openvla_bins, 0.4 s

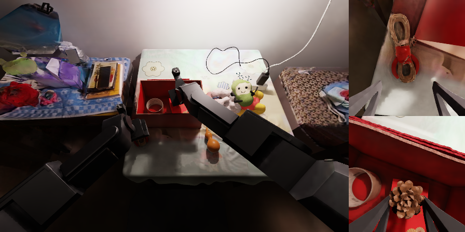R 15 -87 691, -21 -4 98, 93 -33 19, 46. L -152 79 620, 10 29 95, 94 -35 1, 76. Base. Camera 653, 1 -50 -87

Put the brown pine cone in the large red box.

128 133 145 118 131 126 105 128 128 128 128 128 128 197 128 128 128
